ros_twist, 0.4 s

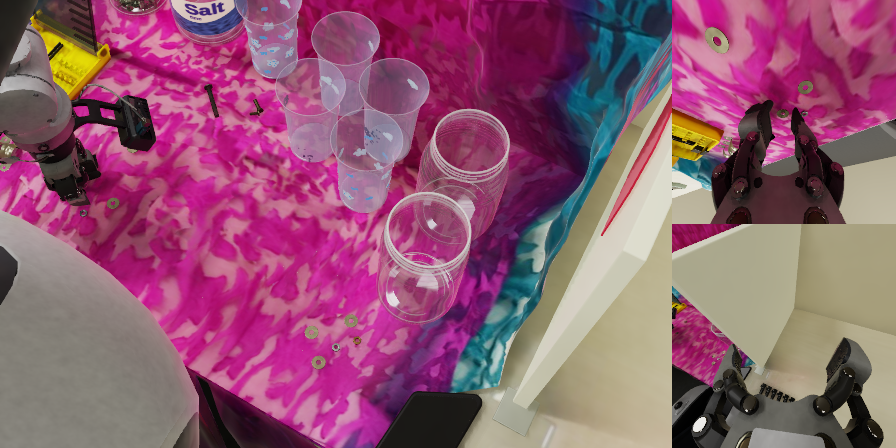R 355 -443 350, 89 37 -27, 38 -92 0, 121. L 320 304 12, 1 0 -100, -67 -74 0, 22. Camera 28 -253 971, 39 22 -89, 50 -87 0

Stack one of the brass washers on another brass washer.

right_twist: {linear: {x: 0.000, y: 0.000, z: 0.000}, angular: {x: 0.00, y: 0.00, z: 0.00}}
right_gripper: {position: 0.121}
left_twist: {linear: {x: 0.001, y: 0.000, z: -0.001}, angular: {x: 0.00, y: 0.00, z: 0.00}}
left_gripper: {position: 0.004}
